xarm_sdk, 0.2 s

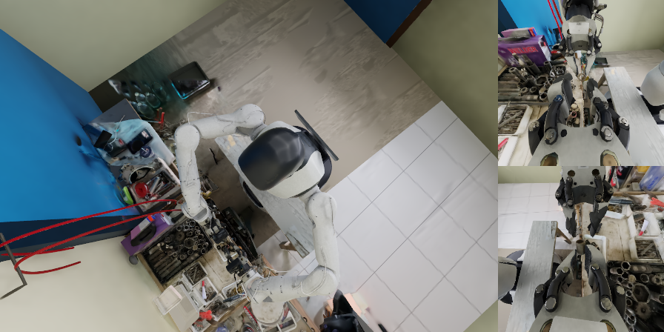R 429 111 177, -1 85 -53, 100 2 0, 14. L 432 151 188, 1 -98 -17, -100 -1 0, 24. Camera 242 68 1453, -10 -13 -99, -79 61 0
right.set_servo_cartesian([429.1, 111.0, 176.8, 179.9, -58.1, 91.0])
right.set_gripper_position(99)
left.set_servo_cartesian([432.0, 151.4, 187.8, -178.8, -80.1, -90.7])
left.set_gripper_position(167)

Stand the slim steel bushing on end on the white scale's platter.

right.set_servo_cartesian([429.4, 111.1, 177.0, 179.7, -58.0, 91.1])
right.set_gripper_position(0)
left.set_servo_cartesian([430.9, 145.9, 186.0, -178.7, -80.0, -90.8])
left.set_gripper_position(161)
